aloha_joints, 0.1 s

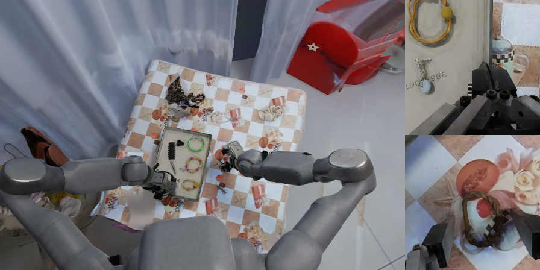R joints 17 41 -94 100 99 -20 24, 454 -159 15, 33 22 -92, 54 -84 -1, 62. L joints -34 -51 106 -109 -43 15 27, 310 77 76, -13 -38 -92, -96 29 2, 3. Camera 27 -32 1415, 37 -2 -93, -8 -100 -1
[-0.592, -0.884, 1.848, -1.894, -0.759, 0.264, 0.466, 0.03, 0.304, 0.712, -1.634, 1.751, 1.727, -0.356, 0.415, 0.71]

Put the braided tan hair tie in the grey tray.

[-0.592, -0.884, 1.848, -1.894, -0.759, 0.264, 0.466, 0.00, 0.299, 0.714, -1.639, 1.745, 1.715, -0.353, 0.405, 0.25]
